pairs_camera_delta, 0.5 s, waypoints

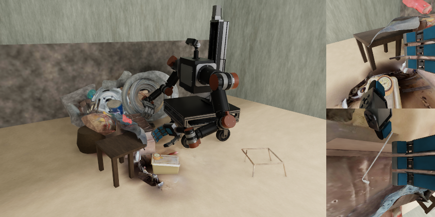R -162 102 2217, -41 90 18, 22 -9 97, 13, tips -100 -71 132, -88 -94 124, -62 -109 119, -37 -125 116. L -13 264 1644, -71 61 -36, -67 -41 62, 73, tips -102 55 141, -118 146 144, -88 158 142, -59 170 138. Camera 1035, 0 -94 -34

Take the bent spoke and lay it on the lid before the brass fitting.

R: position x=+0 y=+0 z=-1 rotation rx=+0.4 ry=+0.0 rz=+0.1 grip=-3 thumb thumb_x=+0 thumb_y=-2 thumb_z=-1 index index_x=+3 index_y=+5 index_z=-5 middle middle_x=+3 middle_y=+4 middle_z=-4 ring ring_x=+3 ring_y=+6 ring_z=-5 | L: position x=+0 y=+0 z=+0 rotation rx=+0.0 ry=+0.0 rz=+0.1 grip=+2 thumb thumb_x=+1 thumb_y=+1 thumb_z=+0 index index_x=+1 index_y=-1 index_z=+0 middle middle_x=+0 middle_y=-1 middle_z=+0 ring ring_x=+0 ring_y=+0 ring_z=+0
